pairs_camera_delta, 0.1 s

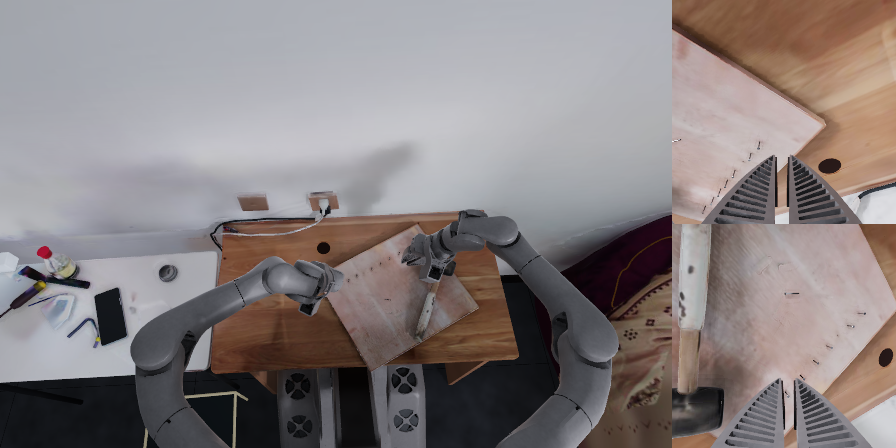R 214 111 1309, -29 28 92, -92 -34 -19, 11. L -5 156 1293, 20 7 98, -90 -37 21, 11. Camera 1302, -1 -47 -88

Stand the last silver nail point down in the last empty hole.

R: position x=-2 y=+15 z=+0 rotation rx=-8.3 ry=-1.3 rz=+12.6 grip=+1 | L: position x=-35 y=-1 z=-7 rotation rx=+0.1 ry=-0.2 rz=-0.4 grip=+1
